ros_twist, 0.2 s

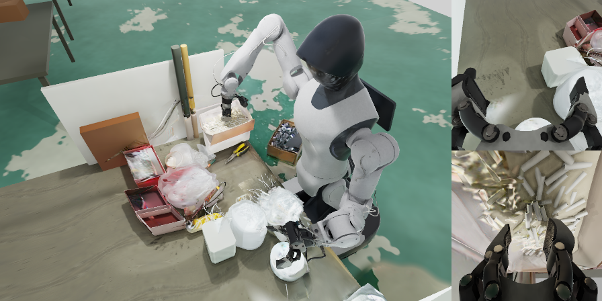R 300 -451 186, 11 -2 -99, 15 99 0, 48. L 457 347 294, 92 -25 -30, -26 -97 0, 121. Camera 718 625 1186, -24 -62 -74, -93 38 -2

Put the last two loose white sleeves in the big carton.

right_twist: {linear: {x: -0.002, y: 0.069, z: 0.099}, angular: {x: 0.03, y: 0.09, z: 0.02}}
right_gripper: {position: 0.050}
left_twist: {linear: {x: 0.000, y: 0.000, z: 0.000}, angular: {x: 0.00, y: 0.00, z: 0.00}}
left_gripper: {position: 0.121}
